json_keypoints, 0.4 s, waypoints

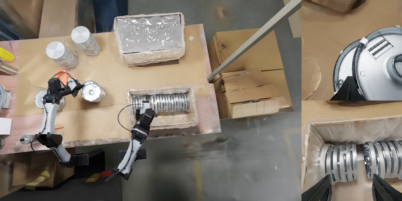R 323 -360 292, 67 -1 -75, -7 -100 -4, 52. L 542 71 200, 40 -68 -61, -86 -50 0, 0. Camera 191 -389 1317, 17 -2 -98, -10 -100 0
{"right": {"points": [243.1, -358.1, 381.6, 325.4, -323.6, 293.7, 320.7, -395.4, 290.6]}, "left": {"points": [493.8, 152.9, 273.8, 533.1, 65.9, 200.4, 550.4, 75.9, 200.5]}}

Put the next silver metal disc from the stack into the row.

{"right": {"points": [237.8, -274.6, 371.3, 344.6, -224.7, 322.9, 325.2, -296.6, 281.2]}, "left": {"points": [487.1, 147.9, 292.3, 529.0, 66.1, 214.5, 545.7, 77.7, 213.9]}}
